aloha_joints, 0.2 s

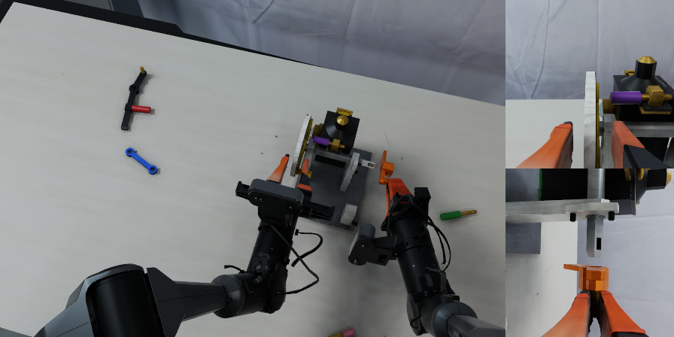R joints 10 113 -35 -10 -57 -81, 443 -189 122, 92 30 -25, 26 -2 96, 7. L joints -49 128 -68 -61 -65 29, 433 -14 144, 100 -4 -7, -4 -100 1, 27. Camera 68 -32 895, 41 10 -91, 25 -97 0
[-0.849, 2.240, -1.189, -1.061, -1.129, 0.503, 0.27, 0.168, 1.968, -0.619, -0.179, -1.003, -1.415, 0.07]

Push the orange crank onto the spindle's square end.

[-0.827, 2.252, -1.209, -1.041, -1.098, 0.511, 0.28, 0.168, 1.968, -0.619, -0.179, -1.003, -1.415, 0.00]
